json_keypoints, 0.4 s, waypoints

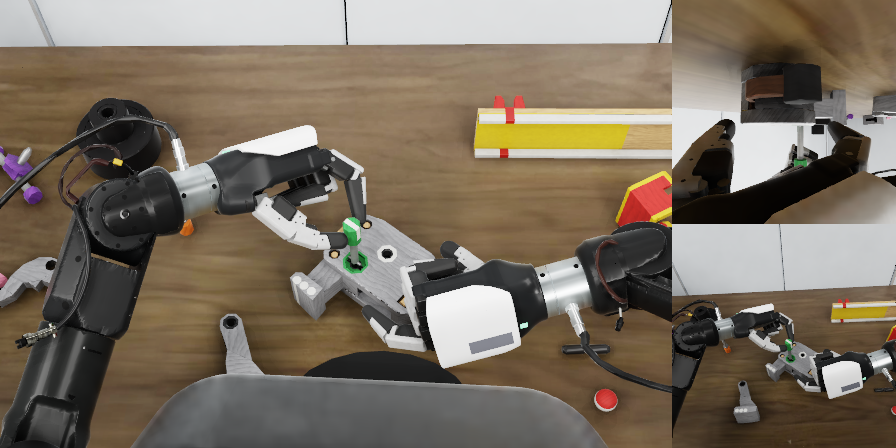R 415 -33 57, 67 55 -50, -64 77 0, 92, tips -5 81 187, -4 193 181, -14 122 115, -33 124 111, -52 127 109. L 451 26 111, -50 -72 -49, 79 -60 8, 16, tips 9 126 177, 7 160 174, 17 123 114, 36 124 110, 55 127 108. Camera -5 -6 864, 52 5 -85, 0 -100 -6
{"right": {"points": [335.4, -99.1, 117.2, 451.4, -76.1, 57.5, 379.5, 10.4, 57.1], "thumb": [-4.9, 80.7, 186.7], "index": [-4.1, 192.9, 181.1], "middle": [-14.1, 122.2, 114.7], "ring": [-33.3, 124.1, 111.3], "little": [-52.2, 127.4, 108.8]}, "left": {"points": [510.4, 112.3, 169.6, 464.9, 15.5, 112.4, 436.8, 37.0, 109.5], "thumb": [9.1, 125.6, 177.0], "index": [7.2, 160.0, 174.1], "middle": [17.2, 123.4, 114.3], "ring": [35.6, 123.9, 110.3], "little": [54.9, 127.1, 107.5]}}

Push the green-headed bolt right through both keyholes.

{"right": {"points": [335.4, -99.2, 117.3, 452.9, -77.7, 57.7, 378.3, 12.0, 57.1], "thumb": [-5.0, 81.5, 186.8], "index": [-4.1, 192.5, 181.1]}, "left": {"points": [510.8, 110.2, 167.1, 458.7, 18.2, 109.6, 442.9, 30.4, 107.9], "thumb": [9.1, 125.2, 177.2]}}
